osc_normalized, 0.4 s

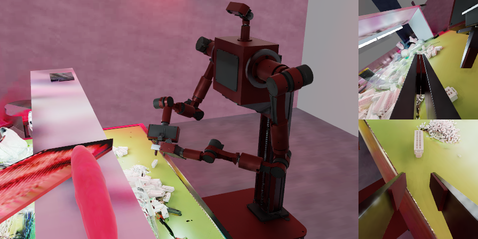R 413 -73 28, 36 53 -77, 82 -57 0, 36. L 462 -6 98, 68 -73 -2, -61 -56 -56, 1. Camera 952 1673 878, -33 -88 -34, -94 35 0

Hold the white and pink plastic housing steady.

[0.042, 0.063, -0.019, 0.000, 0.000, 0.000, 0.20, -0.006, 0.020, -0.085, -0.219, 0.209, 0.004, 1.00]
